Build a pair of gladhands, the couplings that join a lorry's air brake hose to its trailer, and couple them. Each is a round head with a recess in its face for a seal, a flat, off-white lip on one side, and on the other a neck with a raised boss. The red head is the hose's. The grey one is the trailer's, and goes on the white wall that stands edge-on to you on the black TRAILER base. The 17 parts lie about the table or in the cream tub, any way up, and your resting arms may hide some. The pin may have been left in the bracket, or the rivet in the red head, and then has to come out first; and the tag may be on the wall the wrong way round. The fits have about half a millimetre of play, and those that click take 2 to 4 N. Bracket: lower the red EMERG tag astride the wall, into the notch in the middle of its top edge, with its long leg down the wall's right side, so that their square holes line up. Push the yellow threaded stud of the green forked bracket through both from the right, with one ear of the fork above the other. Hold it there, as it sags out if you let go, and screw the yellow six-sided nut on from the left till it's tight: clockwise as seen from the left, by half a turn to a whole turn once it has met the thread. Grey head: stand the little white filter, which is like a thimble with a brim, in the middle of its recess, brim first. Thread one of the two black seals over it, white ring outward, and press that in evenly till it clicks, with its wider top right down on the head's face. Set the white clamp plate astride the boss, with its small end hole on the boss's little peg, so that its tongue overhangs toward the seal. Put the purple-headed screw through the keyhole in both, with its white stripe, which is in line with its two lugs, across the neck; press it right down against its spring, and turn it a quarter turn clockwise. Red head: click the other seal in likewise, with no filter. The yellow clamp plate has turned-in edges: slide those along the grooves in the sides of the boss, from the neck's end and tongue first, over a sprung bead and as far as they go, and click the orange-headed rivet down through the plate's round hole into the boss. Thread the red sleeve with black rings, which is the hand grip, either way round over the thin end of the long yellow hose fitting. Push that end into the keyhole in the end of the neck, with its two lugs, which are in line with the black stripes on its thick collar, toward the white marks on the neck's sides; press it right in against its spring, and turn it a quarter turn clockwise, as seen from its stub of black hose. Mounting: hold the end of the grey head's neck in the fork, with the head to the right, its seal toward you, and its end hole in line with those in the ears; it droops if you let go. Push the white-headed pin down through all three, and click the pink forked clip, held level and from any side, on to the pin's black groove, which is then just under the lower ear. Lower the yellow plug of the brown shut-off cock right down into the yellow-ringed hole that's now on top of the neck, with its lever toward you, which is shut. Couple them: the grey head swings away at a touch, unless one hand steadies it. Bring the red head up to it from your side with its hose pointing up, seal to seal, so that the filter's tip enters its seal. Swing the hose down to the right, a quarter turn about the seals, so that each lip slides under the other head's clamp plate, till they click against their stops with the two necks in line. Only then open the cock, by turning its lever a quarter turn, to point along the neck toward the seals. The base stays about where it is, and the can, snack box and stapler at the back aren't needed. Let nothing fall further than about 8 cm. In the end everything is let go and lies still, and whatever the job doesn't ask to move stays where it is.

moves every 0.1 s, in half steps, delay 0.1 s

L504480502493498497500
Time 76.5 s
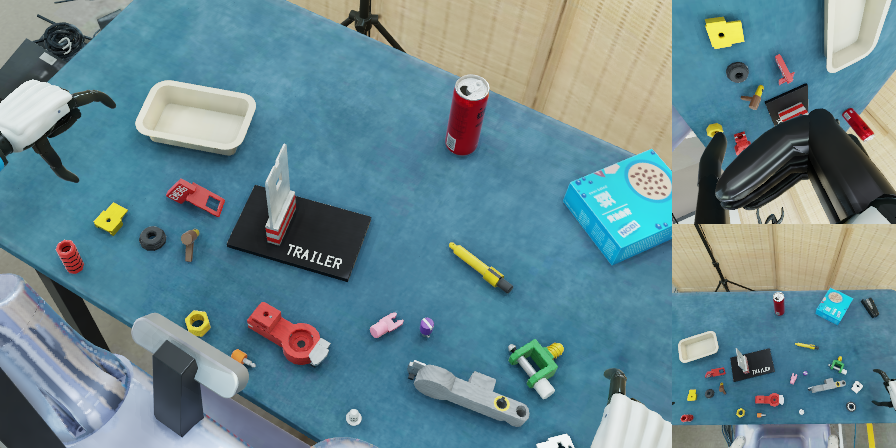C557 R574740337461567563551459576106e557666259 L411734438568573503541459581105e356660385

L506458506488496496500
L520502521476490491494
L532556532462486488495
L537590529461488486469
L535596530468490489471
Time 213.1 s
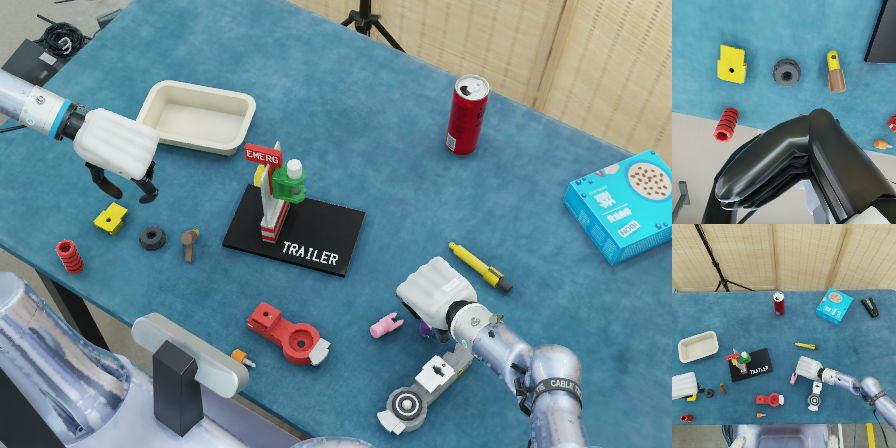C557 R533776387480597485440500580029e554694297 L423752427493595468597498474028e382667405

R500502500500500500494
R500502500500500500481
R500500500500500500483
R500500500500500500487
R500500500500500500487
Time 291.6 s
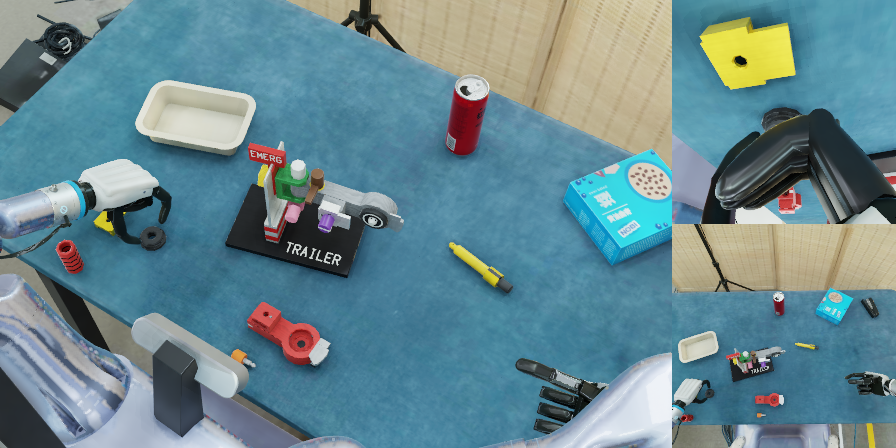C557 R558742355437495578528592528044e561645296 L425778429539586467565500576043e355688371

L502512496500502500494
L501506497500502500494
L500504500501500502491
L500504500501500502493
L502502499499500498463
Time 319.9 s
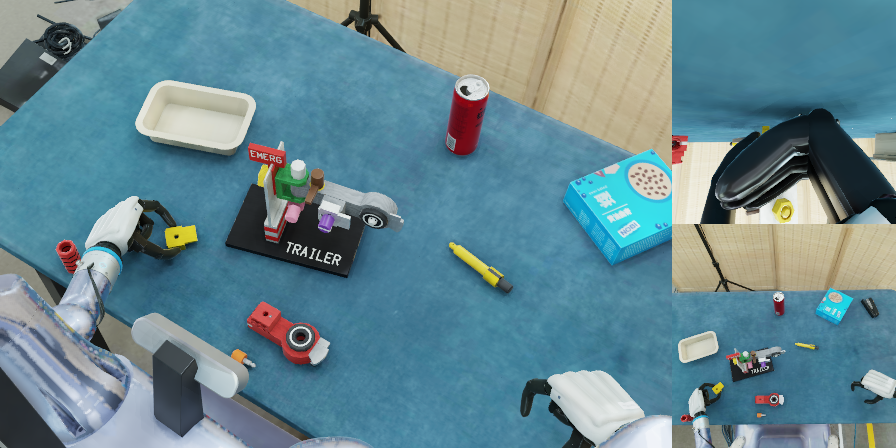C557 R561752337430570486478498598052e564662291 L434781427584550521477499597039e372714349

L500500500500502500466
L497500499500500500470
L498500501500500500470
L500500500500500500470
hold
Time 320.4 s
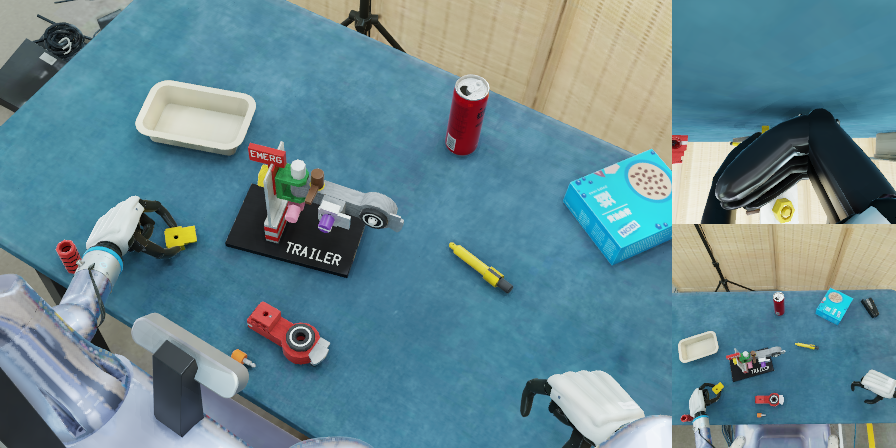C557 R561752337430570486478498598052e564662291 L434781427584550520477499597036e372713352

hold
hold
hold
hold
R490476506 L500470500
R478452514498502501500 L500440500
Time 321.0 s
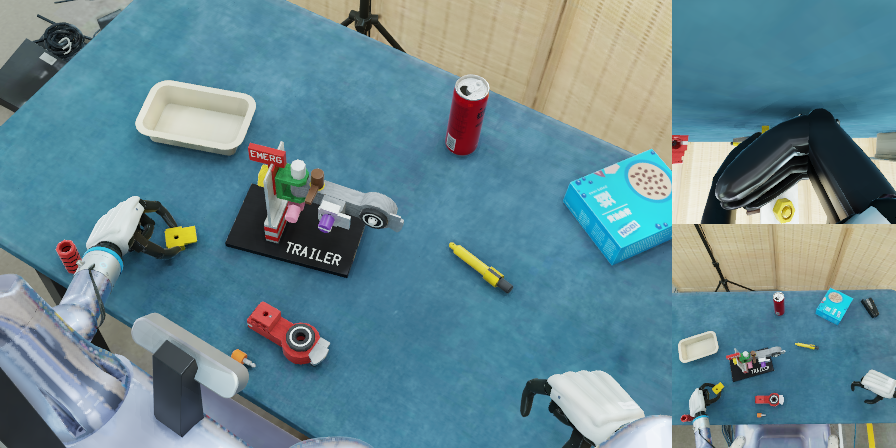C557 R561751337430570486478498598052e563661292 L435780427584550520478499597036e370712353

R445460536497502502500 L513418487501518497490
R417480551 L523412472499534498490
R401496561497502502500 L542446446500550500490
R405506563495504503500 L559478428499558498490
R404514561495504503490 L571506414498562501490
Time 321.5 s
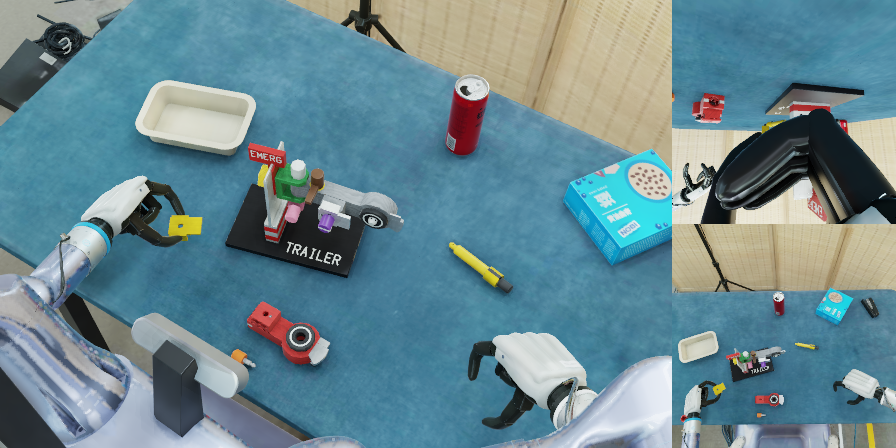C557 R542745348429569485480500598052e561648298 L441764419587549497504499600036e359701357

R403516560497502502490 L576512413501562502490e495484529
R398520560496502505487 L579526411499558503490e512504528
R398522560496504505490 L581532417499552503490
R397524558496504505488e494540539 L570530438500530500490
R397526558494504506490e488548550 L554526458500512500490
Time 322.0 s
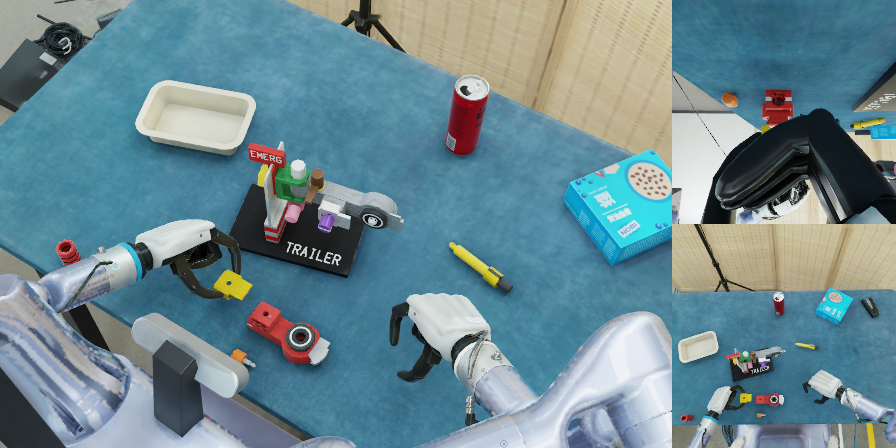C557 R517750364428568485482502598036e559651308 L461769398575549456550500586036e360699365

R396530557494504506489 L528514480
R396532557495504508493 L511502495e505510490
R400544552495504508500 Le500504488
R408556552
R438558533
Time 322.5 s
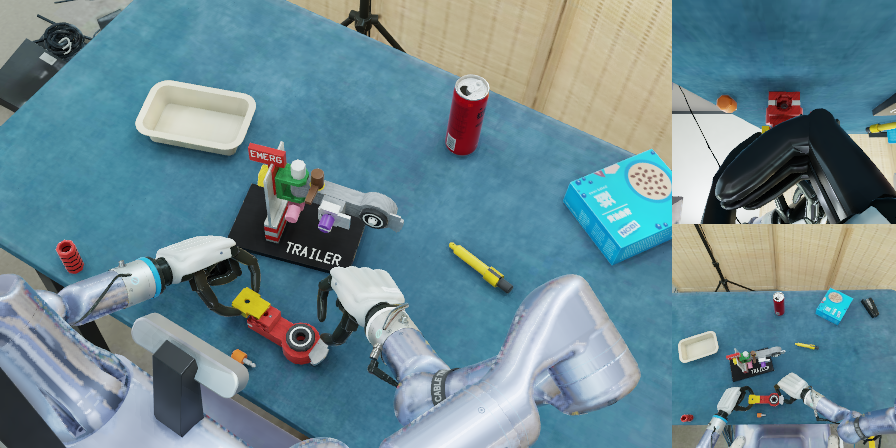C557 R493760378426565485484505599020e552664323 L466772394573549453553501585036e363703364

R467554515
R491534505
R495512496
hold
hold
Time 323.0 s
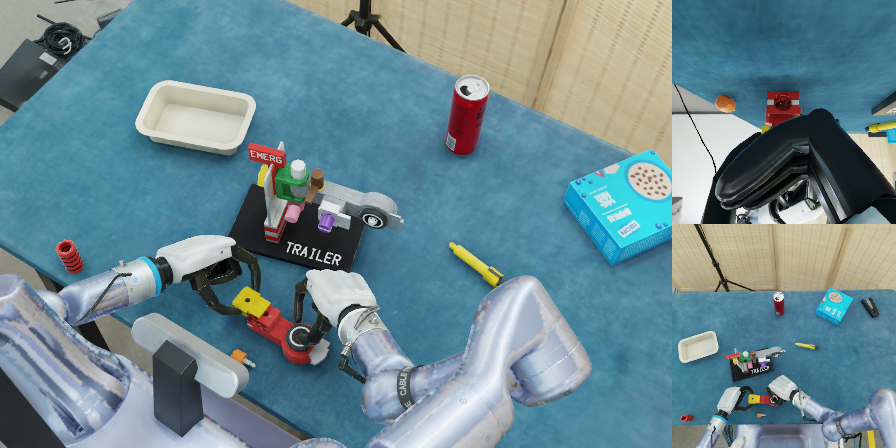C557 R486768382425565485484505599020e546674329 L466772394574549453553500585036e363704364

hold
R500512500
R500520500
R499522498
R499520498
R499516498
R499514498
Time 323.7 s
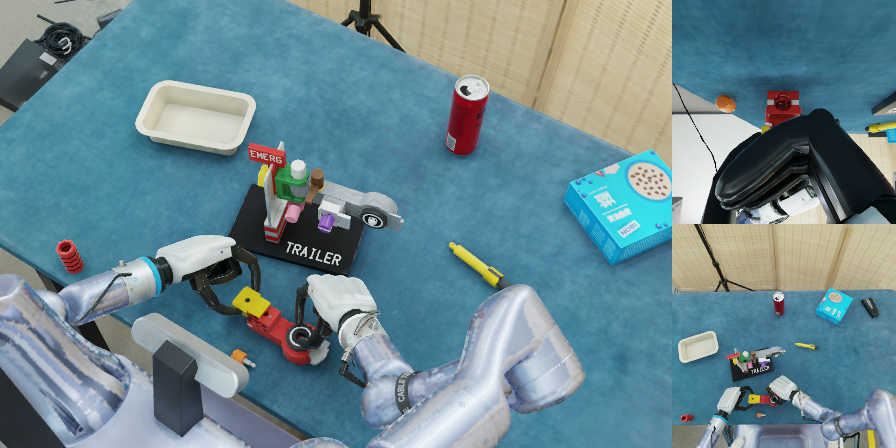C557 R487772382425565485484505599020e545678329 L466772394574549453553500585036e363704364

R499514498
R499514498
R501512494497500499500
R503514489
R502510492496500500500
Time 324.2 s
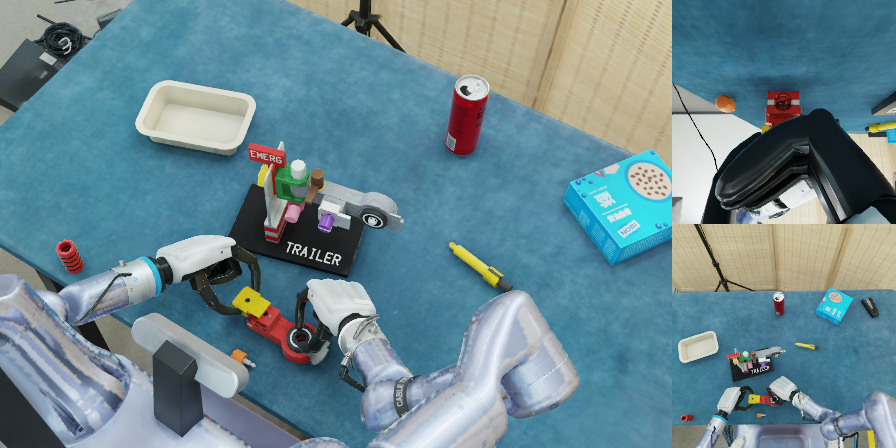C557 R486775381425565485484505599020e545680328 L466772394574549453553500585036e363704364

R501506494
R501506494
R500506493
R500506493
R501506494
R501506494
R501506494
R501506494
R501506494
R501506494
R501506494
R501506494
R501506494
R501506494 L501502497502498499490
R501506494 L504504495502498496490
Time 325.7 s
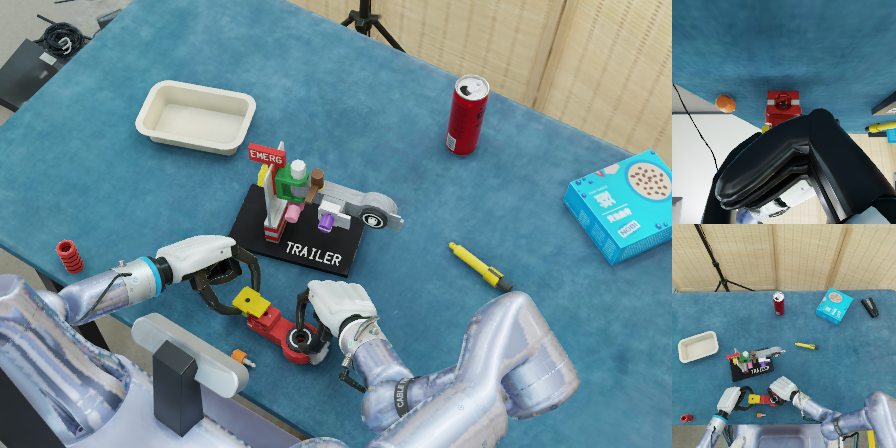C557 R487775381425564484485506599020e545680328 L466772394574549454553500585036e363704364

R501506494 L507504493
R501506494 L507504493
R501506494 L506500494
R501506494 L502500496
R501506494 L502498496
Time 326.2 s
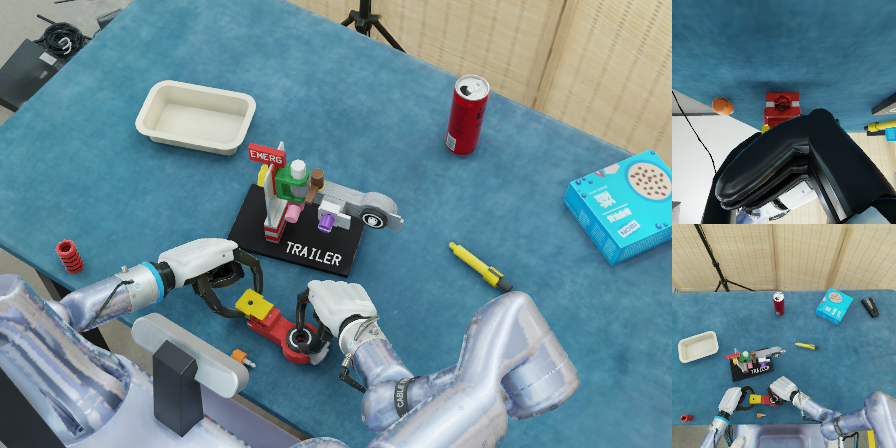C557 R487775381425564484485506599020e545680328 L467773394575549455552498585036e364705363

R501506494
R501506494
R501506494
R501506494
R501506494
R501506494
R501506494
R501506494
R501506494
R501506494
R501506494 L503500498
R501506494 L509500495
R501506494 L512500493
R501506494 L512500493
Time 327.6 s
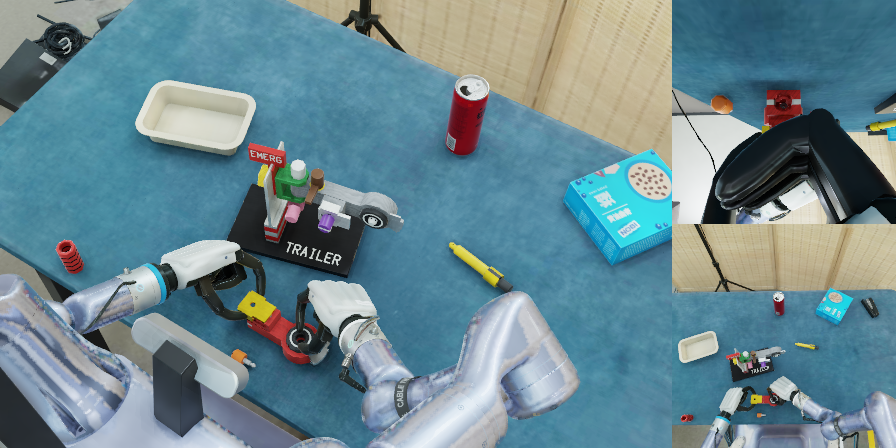C557 R487775381425564484485506599020e545680328 L468772393575549455553498585036e365706362

R501506494 L512500493
R501506494 L512498493
R501506494 L510498494
R501506494 L512498493
R501506494 L509498495
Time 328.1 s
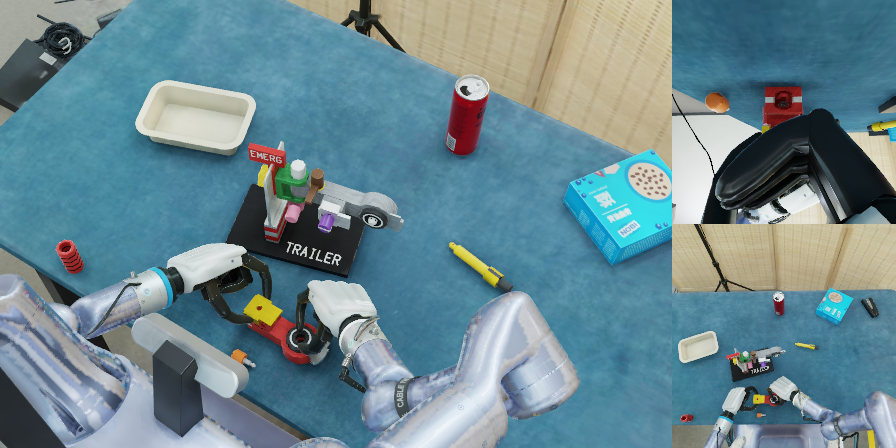C557 R487775381425564484485506599020e545680328 L470773391575549455553498585036e366707361

R501506494 L505500497
R501506494
R501506494
R501506494
R501506494
R501506494
R501506494
R501506494
R501506494
R501506494
R501506494
R501506494
R501506494 L502500499
R501506494 L505500497
R501506494 L509498495
R501506494 L510498494
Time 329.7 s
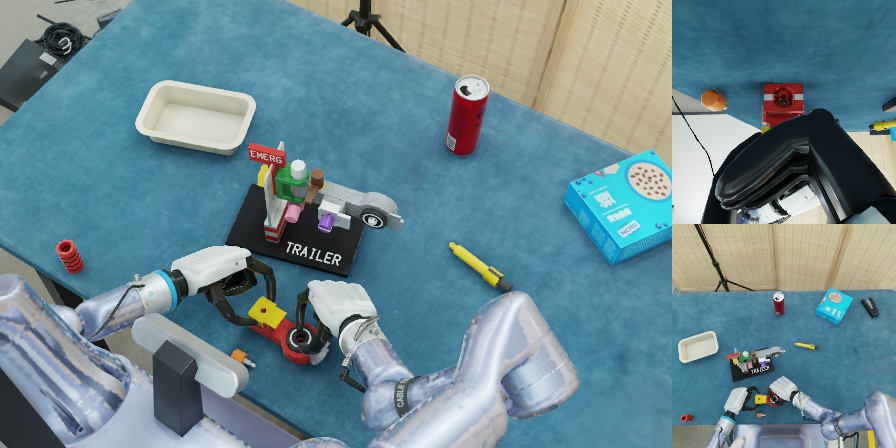C557 R487775381425564484485506599020e545680328 L472773390575549455553498585036e367708361

R501506494 L510498494
R501506494 L506498494
R501506494 L506498494
R501506494 L506498494
R500506493 L506498494
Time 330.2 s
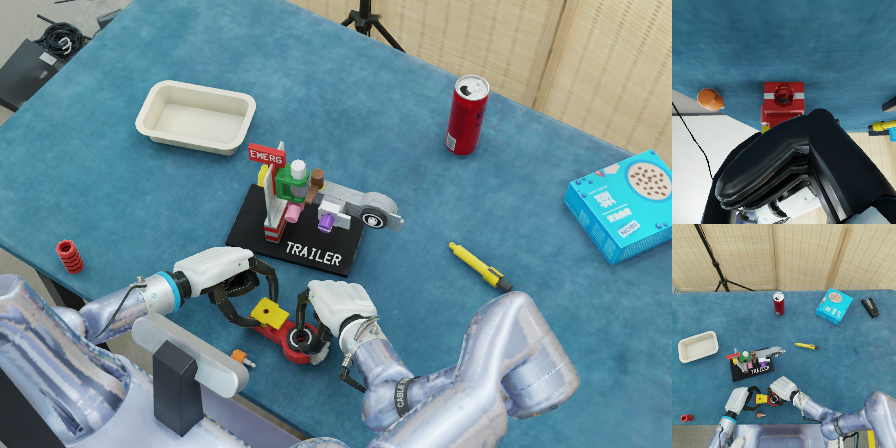C557 R487775381425564484485506599020e545680328 L473773390575549456552498585036e368709360

R500506493 L506498494
R500506496 L506498494
R500506496 L506498494
R500506493 L506498494
R500506493 L506498494
R500506496 L506498494
R500506496 L506498494
R500506493 L505498492
R500506493 L506498494
R500506496 L504498495499502498514
R500506496 L502498496499502498507
R500506493 L501498497499504498522
R500506493 L501498497499502498519
R500506496 L498500501501502502510
R500506496 L497502502501500502505
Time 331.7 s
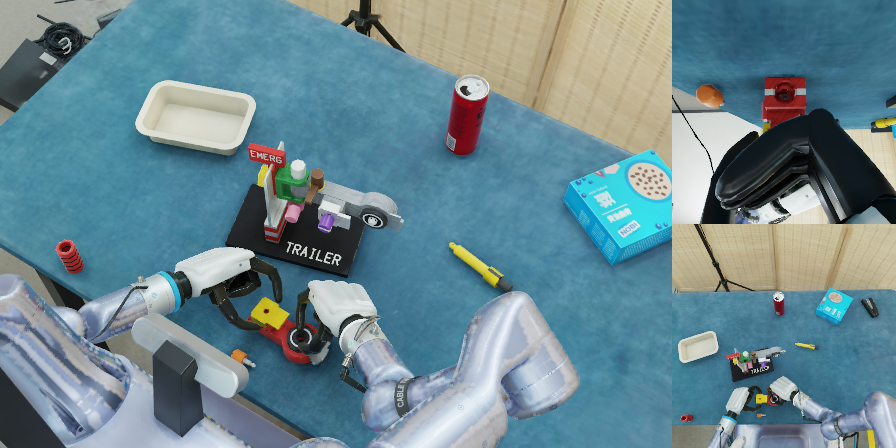C557 R487775381425564484485506599020e545680328 L473772390575548454553498585047e368709361

R500506493 L498500504
R500506493 L498500504
R500506496 L498500504
R500506496
R500506493
R500506493
R500506496
R500506496
R500506493
R500506493
R500506496
R500476496
R500446493
R521416489
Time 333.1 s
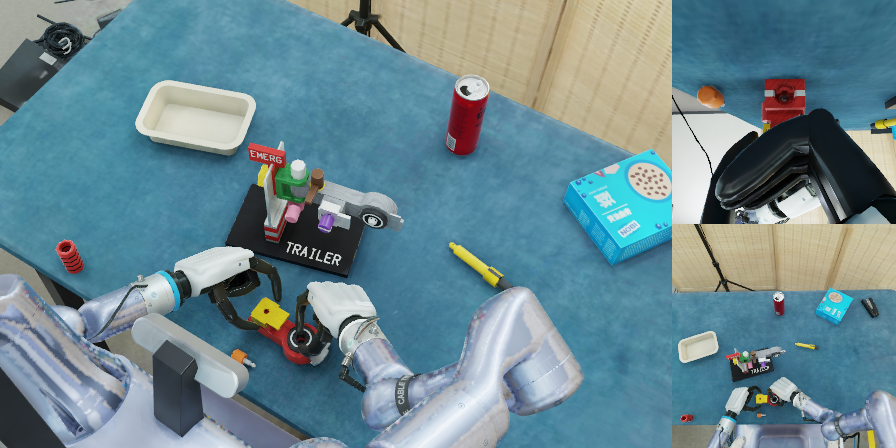C557 R486773380425564482484508598020e546676327 L473772390575548454553498585047e367709361

R544402484
R576428467 L505472497
R594456451 L507442493
R608480438501500497506 L512430488504516495500
R606482439502498496506 L509436488511532495500
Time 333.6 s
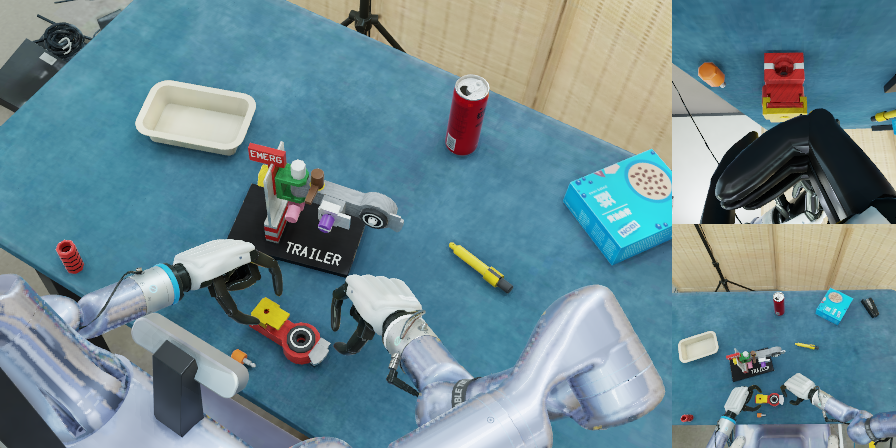C557 R502756371424563483485507599019e556658316 L474765389574549453555497584047e366706362

R609488437502498496506 L502458492522546498500
R607490437502498496506 L499474491524554497500
R607492437502498496509 L491496494530558503500
R603492439501498497508 L491500494532558502500
R602492437501498497509 L490502492531558500500
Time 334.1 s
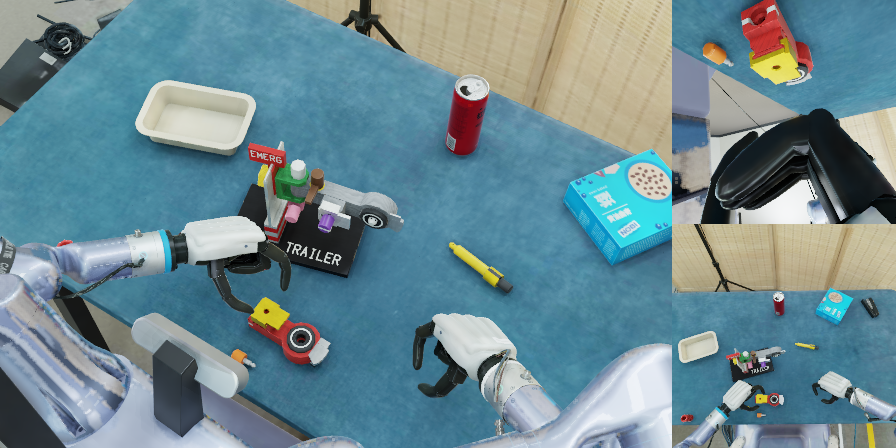C557 R530753355425564484485507599023e562652300 L475755387552555435583483553048e365692382

R599492436502498499508 L490502492532556499500
R599494436502498499506 L490504492529556498500
R597496436 L490504492527556498500
R572500449 L489506493528556497496
R551504461 L490504492527556498500
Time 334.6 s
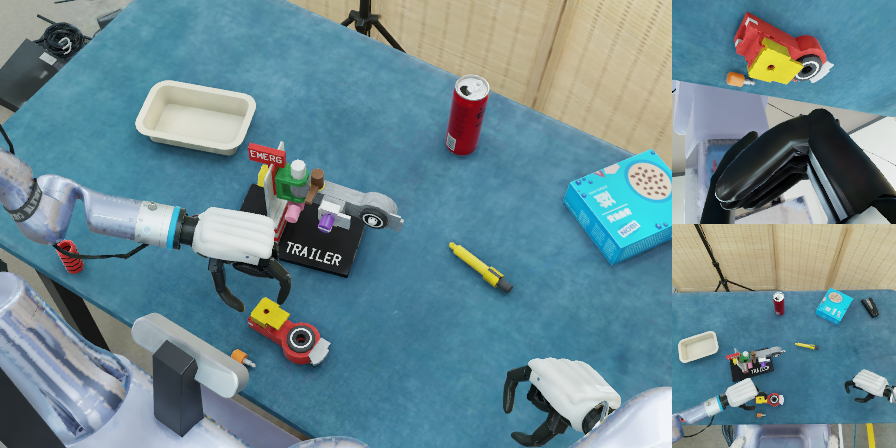C557 R557752340426565484485507599027e563655293 L473755384520571432596474501048e382679402

R520502483 L490506492525556499500
R503500493 L490506492527554498500
R494498501 L488508488527554498495e562494513
L488508488524556497495
L492510491524556497500
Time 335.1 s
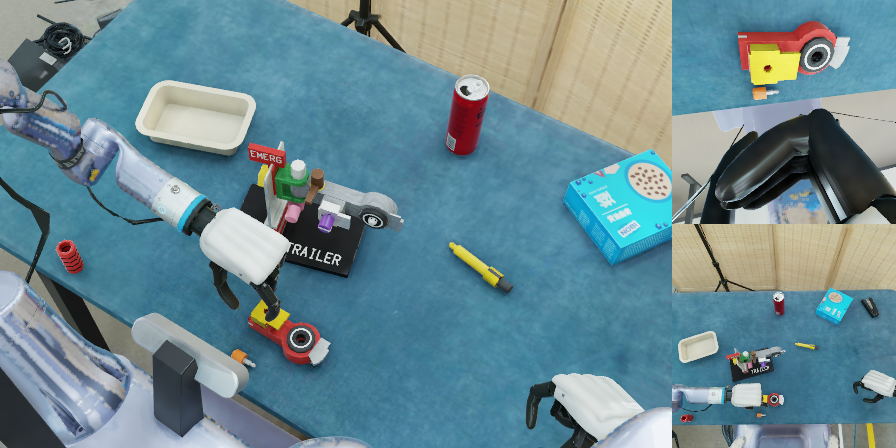C557 R561752336426565484485507599027e564659291 L470756382492585448584477450047e399674409

L491510489524554497500
L488510488525554499495
L488512491525556499495
L490512492523556500500
L489514490523554500500
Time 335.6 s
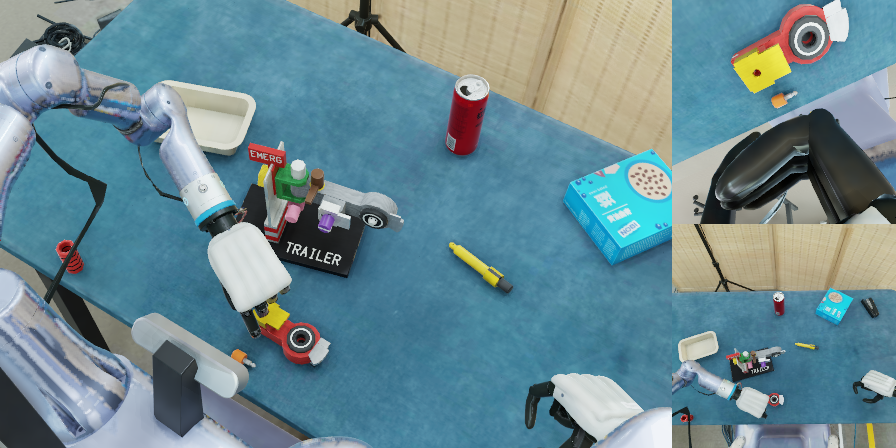C557 R561752336425564484484507599027e564659291 L468758380475594476548490413040e417672409

L489514490524554497500
L488516491525554499500
L489518493525554499500
L490520492525554499500
L490528492525554499500
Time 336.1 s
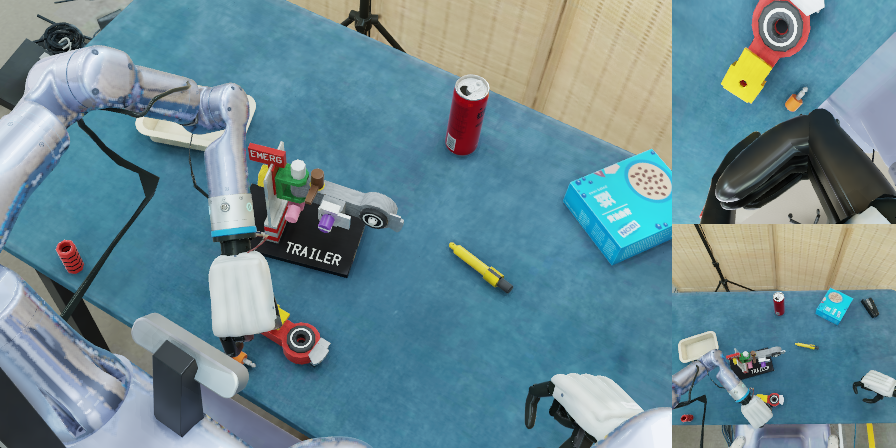C557 R561752336425564484484507599027e564659291 L466762378475596510501511401040e432668405

L491532494525556499500
L491544496516534499500
L493552497507512500500
L495536503
L498512501
